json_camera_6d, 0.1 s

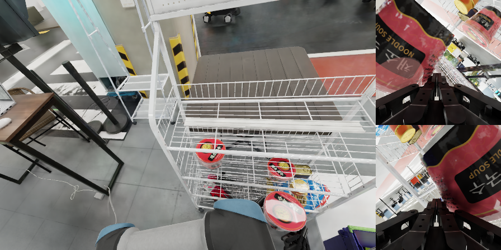R 413 383 573, 62 -67 40, -71 -70 -8, 2. L 304 318 661, 80 -55 26, -30 2 96, 1. Camera 1400, -19 -63 -75
{"right": {"position": [0.413, 0.383, 0.573], "rotation": [-0.338, 0.232, 0.912, -0.708, -0.701, -0.084], "gripper": 0.002}, "left": {"position": [0.304, 0.318, 0.661], "rotation": [0.527, 0.837, 0.146, -0.295, 0.019, 0.955], "gripper": 0.001}}

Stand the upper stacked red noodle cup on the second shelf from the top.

{"right": {"position": [0.407, 0.369, 0.558], "rotation": [-0.345, 0.232, 0.909, -0.717, -0.690, -0.096], "gripper": 0.002}, "left": {"position": [0.302, 0.305, 0.639], "rotation": [0.532, 0.833, 0.150, -0.290, 0.013, 0.957], "gripper": 0.000}}
